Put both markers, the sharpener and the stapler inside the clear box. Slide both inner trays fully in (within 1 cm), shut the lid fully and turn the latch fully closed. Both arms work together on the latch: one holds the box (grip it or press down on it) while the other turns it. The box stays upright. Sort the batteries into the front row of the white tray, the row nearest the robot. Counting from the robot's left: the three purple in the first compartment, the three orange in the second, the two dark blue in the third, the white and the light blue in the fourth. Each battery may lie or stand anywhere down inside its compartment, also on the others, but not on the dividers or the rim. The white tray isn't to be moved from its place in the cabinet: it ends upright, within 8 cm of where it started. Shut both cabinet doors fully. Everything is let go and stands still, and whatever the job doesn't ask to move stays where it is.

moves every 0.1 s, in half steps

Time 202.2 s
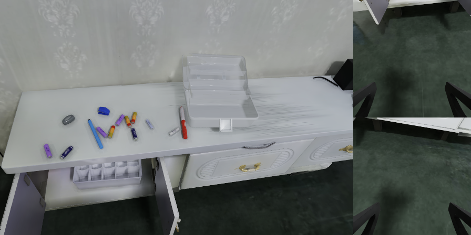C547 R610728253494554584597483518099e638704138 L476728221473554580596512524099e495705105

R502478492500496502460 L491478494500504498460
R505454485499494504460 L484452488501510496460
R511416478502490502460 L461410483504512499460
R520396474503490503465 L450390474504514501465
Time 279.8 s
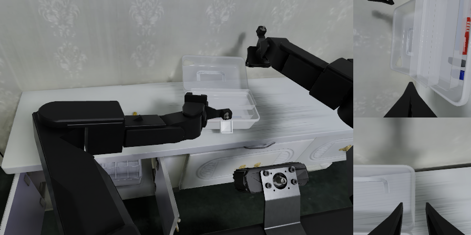C547 R589636451495581559599499511033e632586359 L538639399528530591510593466000e452602336

L538502522528506530500
L525508526522504523500
L518514532519504518500e532506515
R496518511496500499500 L505526534510500512500
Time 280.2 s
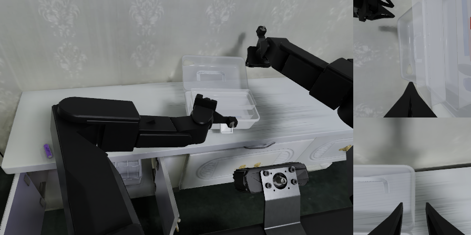C547 R589636452494581558599499511033e631586359 L543641403528520594496598481000e459602339

R493536523 L496544532
R494554531494502499500 L496544520
R492558531492500498500 L498532512
R498544528 L500520508
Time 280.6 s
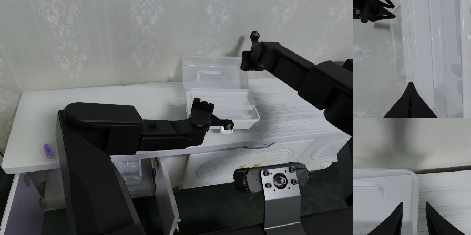C547 R588646457494583556599499512033e625590362 L542647405527521594495598480000e461606340

R503532525 L503522507
R505516513 L503520507
R501508504 L501518504
L499518504
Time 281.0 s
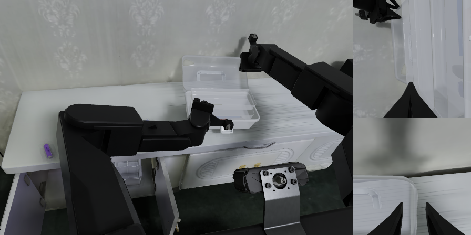C547 R589649459495583556599498511033e621592364 L542647405527519594496598481000e461607340

R494500499 L499518504
R494500499 L499518504
R494500499 L499518504
R494498499 L500518502
R494498499 L500518500
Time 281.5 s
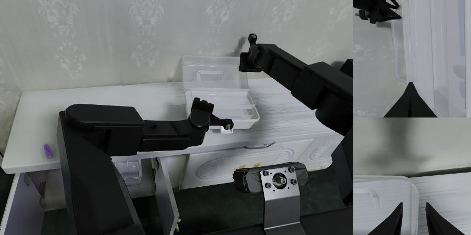C547 R588649459495583556599499511033e621592364 L542647406527519594496598482000e461607340

R496498499 L500518500
L500518500
L500518500
L500518500
L500518500
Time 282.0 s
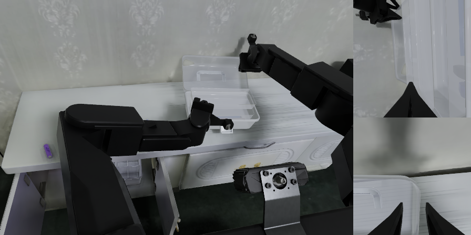C547 R588649459495583555599498511033e621592364 L542647406527519594496598482000e461607340

R500498500500500500467 L500518500
R500498500500500500467 L500518500
R500500500500500500481 L500518500
L498518500
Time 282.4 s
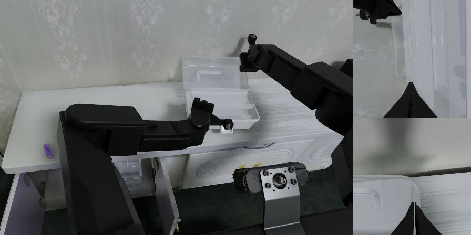C547 R588649459495583555599499511002e621592364 L542647406527518595496598482000e462607340

L498518500
L498518500
R501488496512500502499 L498518500
R502478492522500503499 L498518500
R504470478532498505499 L498518500
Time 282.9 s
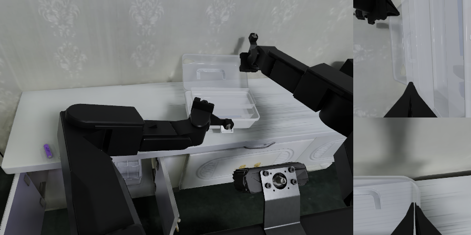C547 R588646459495576565600498510002e625592362 L543647406527518594496598482000e462607340

R503464474540498506499 L498518498
R503462466545496507499 L496518497
R504462462548496506499 L496518497
R505466458548496506499 L496518497
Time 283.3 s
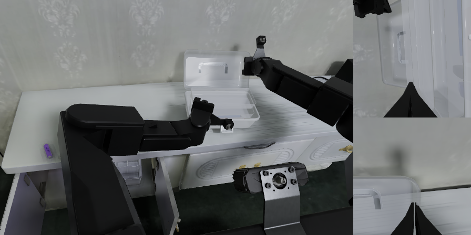C547 R588638455493549587600498510002e638598356 L543647406527518594496598482000e462607340

R505468454545498507499 L496518497
R504474452545498507499e550558464 L496518497
R504476450546496505499e543564462 L496516497
R505482448545496507498 L496518497
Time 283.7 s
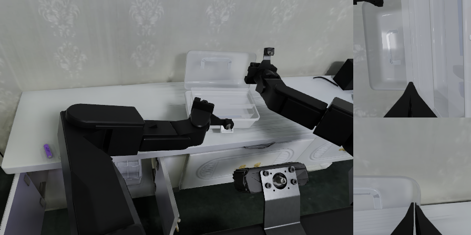C547 R589633447491515598600498510002e646608350 L543647406527518595496598482000e462607340

R505484446545498507498 L496518497
R504490450540498506498 L498516498
R503496456536498505499 L498516498
R501496465525498505499 L498516498
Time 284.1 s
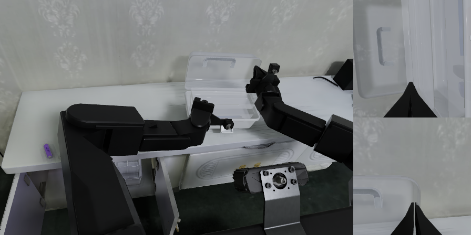C547 R590630439491485598600499509002e649617346 L543647406527518595496598482000e462607340

R502500472518498504499 L496516497
R501498484510498502519 L496516497
R500502490502498500519 L498516498
R501498494500498500514 L496516497
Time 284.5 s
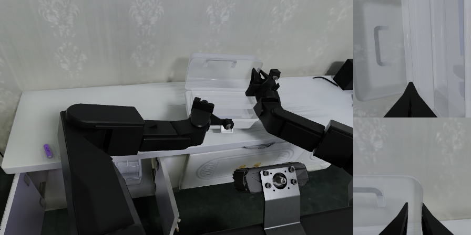C547 R589630437490479597599499511018e649620344 L543647406527518595496598482000e462607340

R505496497 L496516497
R507496497 L498516498
R507496497 L496516497
R509498498 L498516498
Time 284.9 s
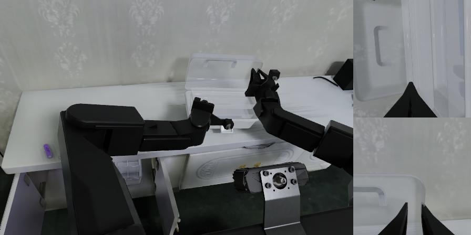C547 R589630436489480597599499511019e650620344 L543647406527518595496598482000e462607340

R511502476 L498516498
R512504453 L496516497
R503504446494500501500 L496516497
R496494452488498500500 L496516497
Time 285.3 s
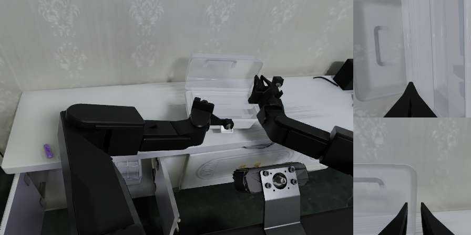C547 R591633429491483598600499509019e653620341 L543647406527518595496598482000e462607340

R487476473482496500500 L496516497
R486466489478498499500e509466504 L496516497
R482448500470498498500e501450515 L496516497
R478442499464498497500 L496516497
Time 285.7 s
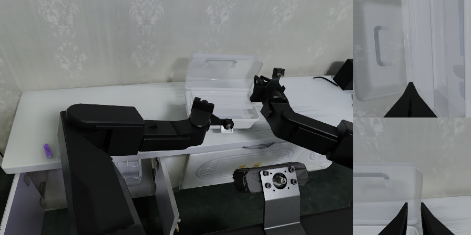C547 R589630427491508599600499509019e654613342 L543647406527518595496598482000e462607340

R479424502462498496500 L496516497
R477428501456498495500 L496516497
R479434502456498495500 L496516497
R479434504458498495500 L496516497
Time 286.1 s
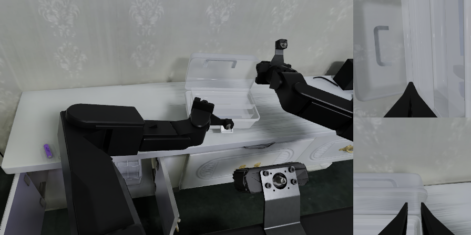C547 R587618425491542590599500510019e653595346 L543647406527518595496598482000e462607340

R477446512462500494500 L496516497
R479454522466500495500 L496518497
R481470541466500495500e455452528 L496516497
R490474559468504495500e446458532 L496516497
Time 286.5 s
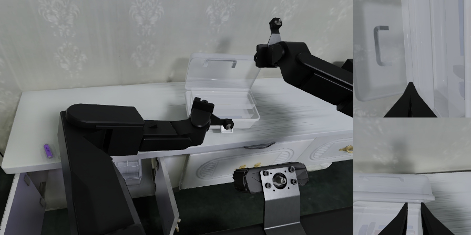C547 R582613428491566575599499513019e646582350 L543647406527518595496598482000e462607340

R488480585466506497500 L496516497
R486478599464506497500 L496516497
R495486603468510495500 L496518497
R501496594472512496500 L496516497
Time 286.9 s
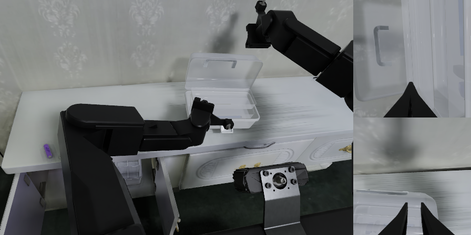C547 R577612444493582556599498515019e631576358 L543647406527518595496598482000e462607340

R508522571478512497500 L496516497
R509540555484510499500 L496516497
R510554522486506499500 L496516497
R508562502488506500500 L496516497
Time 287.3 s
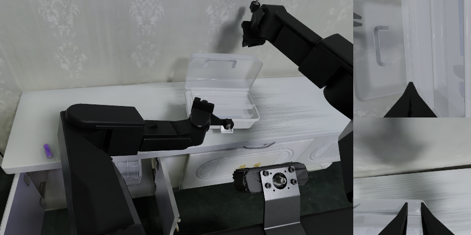C547 R579619452496588548599499511019e620576362 L543647406527518595496598482000e462607340

R505542468486502499500 L496518497
R503518446486500499500 L496516497
R505506419478496497500 L496496497
R505510405468496495500 L496478499
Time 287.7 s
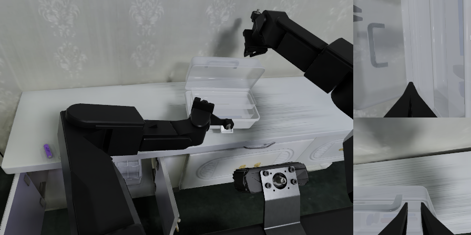C547 R580622440497594535600500509019e626577360 L543647406527520594495598481000e462607340

R507514409473496494500 L503470484
R504512419480496496500 L508464471
R505512426486496497500 L519466447503504496500
R503512435494496499500e531476480 L522472433503504496500
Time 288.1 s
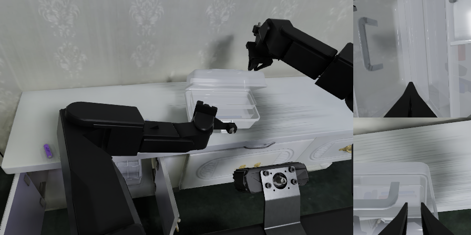C547 R582626425498598522600500509019e632576357 L544647400525522594493597479000e462606340

R503522437e531476480 L530476412505506497500
R509524438499496494500 L536480397503506496500e499524496
R505536438 L542498394499506494500e507542495
R502542441 L545504401500506492500
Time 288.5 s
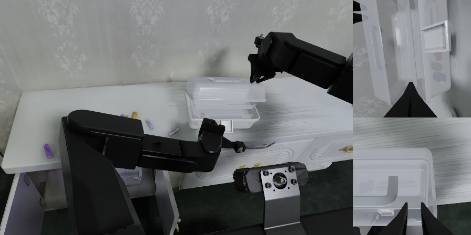C547 R583631414499598522600499510019e638574354 L548648383523521595492598480000e463612339

R501552445 L545520432501506494500
R502552451 L554540448501508494500
R501540467e509504496 L543560472
R501530476e507498497 L534566495e530572484
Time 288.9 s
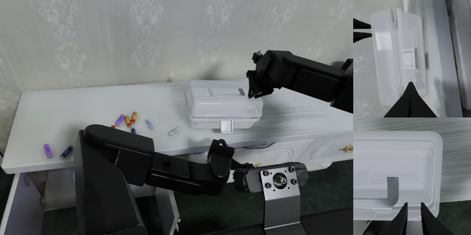C547 R583640407498598520599499511019e641578353 L557659372528521594493598480000e469623338

R504520489 L520546510e520558484
R503514495 L514534511500494498500
R503518495 L509500514
R503522495 L505486513
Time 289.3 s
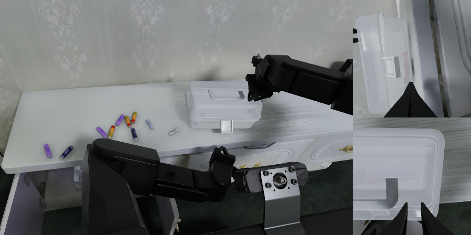C547 R583642406499598522599499511019e642578353 L559667372527522594492598479000e473631336

R503518495 L500482510
R503516495 L500482510
R505516495 L500482510
R505516495 L500482508
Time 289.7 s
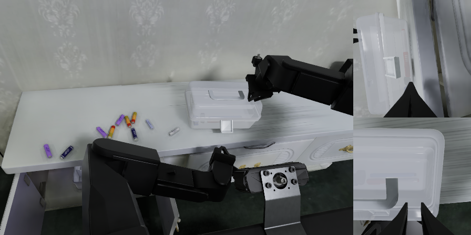C547 R583642406498597522599499511019e642579353 L560667372527522594493598479000e473631336

R505516495 L500484508
R505516495 L500486508
R505516495 L501490504
R505516495 L501492504
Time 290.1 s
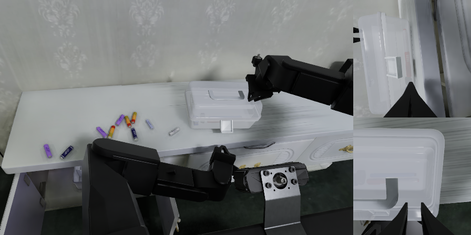C547 R583642406498597522599499511019e642579353 L560666373527521594494598480000e473631336

R505516495 L501492504
R505516495 L502494502
R505516495 L500494502e496502497
R505516495 L500496502
R505516495
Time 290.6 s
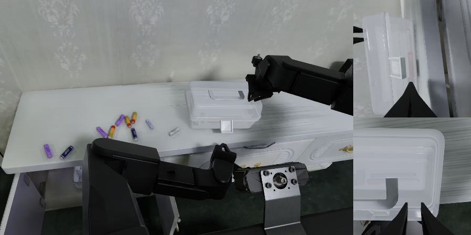C547 R583642406498597522599499511019e642579353 L560665374527520594494598481000e473631336

R505516495 L496506497
R505516495 L498506498
R505516495 L498504498
R505516495
R505516495 L506514522
R505516495 L514526544
R505516495 L508524563
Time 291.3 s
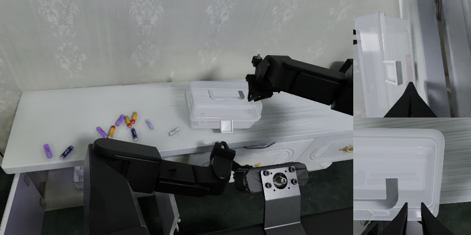C547 R583642406498597522599499511019e642579353 L561668379528520594493598481000e474631337

R505516495 L512514562
R505516495 L507496544
R505516495 L504484529
R505516495 L505464507
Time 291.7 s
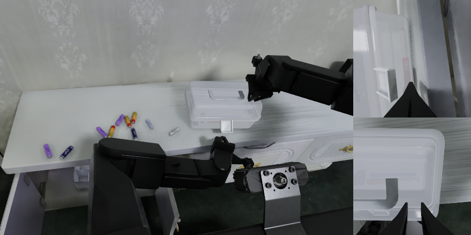C547 R583642406498597522599499511019e642579353 L562669385526522594493598480000e476631337

R505516495 L506444499
R505516495 L508430491e488474508
R505516495 L511430486501504496500e487478505
R505516495 L508430502502502492500
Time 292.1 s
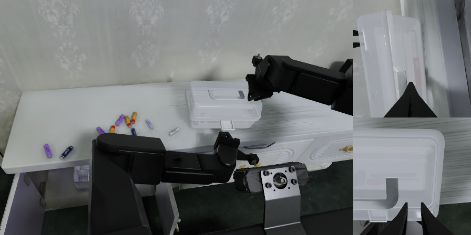C547 R583642406498597523599499511019e642579353 L563661384526522594493597479000e475628339

R506516493 L500434518503502495500
R506516493 L495452525
R504516493 L493466523
R504516493 L494482521
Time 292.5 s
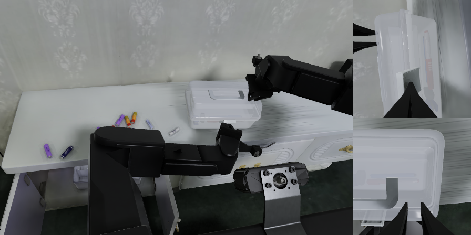C547 R583642406498597523599499511019e642579353 L564654387528521594494598479000e474624340

R504516493 L491484525
R506516493 L490484529
R504516493 L487484532
R503516495 L489486524
